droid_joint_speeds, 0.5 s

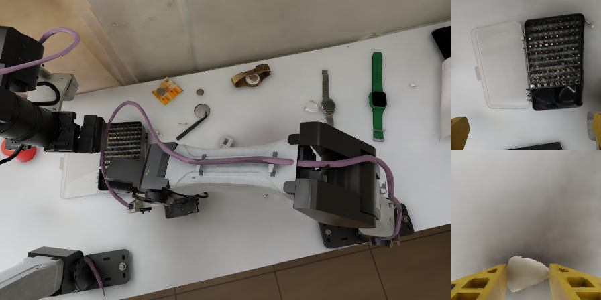R joints 72 124 92 -59 0 -19, 124 74 21, -1 -1 -100, 100 1 -1, 31. L joints -15 76 72 -78 -1 -5, 233 249 182, 16 -2 -99, -18 -98 -1, 94. Camera 7 2 689, 30 -5 -95, -16 -99 0

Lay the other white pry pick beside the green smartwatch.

[0.01, 0.01, 0.02, -0.02, 0.01, 0.01, 0.72, 0.00, 0.00, 0.00, 0.00, 0.00, 0.00, 0.00]
